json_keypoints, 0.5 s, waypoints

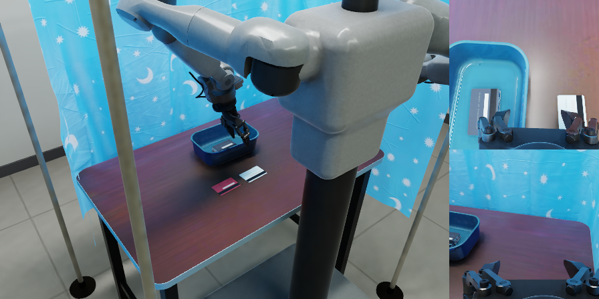R 297 -333 221, 79 22 -58, 27 -96 0, 89. L 378 8 100, 0 -34 -94, -100 -5 2, 76. Camera -535 718 865, 67 -47 -57, -58 -82 0
{"right": {"points": [202.6, -359.2, 290.4, 282.0, -280.1, 220.9, 311.6, -385.5, 220.9]}, "left": {"points": [378.1, 48.9, 213.0, 330.5, 5.5, 101.1, 425.9, 10.3, 99.5]}}

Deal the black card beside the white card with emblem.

{"left": {"points": [476.5, 50.9, 162.6, 431.0, 7.6, 49.7, 526.8, 13.1, 49.7]}}
